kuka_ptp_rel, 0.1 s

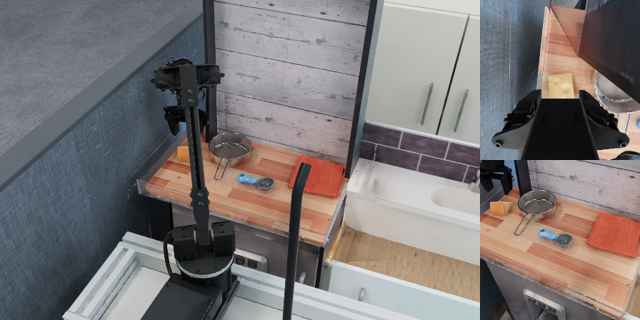R joints 32 31 -6 0 60 23, 344 220 62, 4 2 -100, 16 -99 -2, 46. Camera -516 -294 767, 72 32 -62, 40 -92 -1

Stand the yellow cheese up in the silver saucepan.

PTP_REL {A1 -0.06, A2 0.63, A3 0.52, A4 0.12, A5 -1.43, A6 0.35}
GRIP(45.6)
